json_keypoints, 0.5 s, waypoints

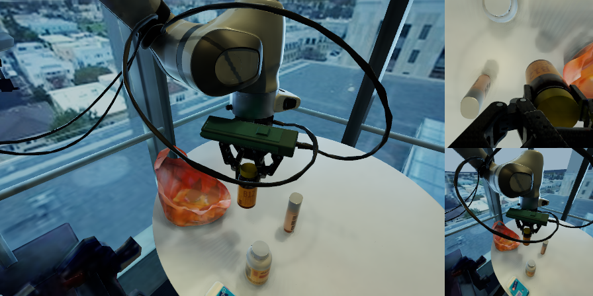R 496 -157 189, 0 1 -100, -29 96 1, 46. Camera 160 -364 516, 65 55 -53, 65 -76 0
{"arm": {"points": [495.2, -159.1, 308.7, 505.0, -189.1, 188.3, 486.0, -125.6, 189.1]}}

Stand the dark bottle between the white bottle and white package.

{"arm": {"points": [502.6, -247.7, 224.4, 502.8, -260.8, 104.4, 502.8, -235.0, 104.4]}}
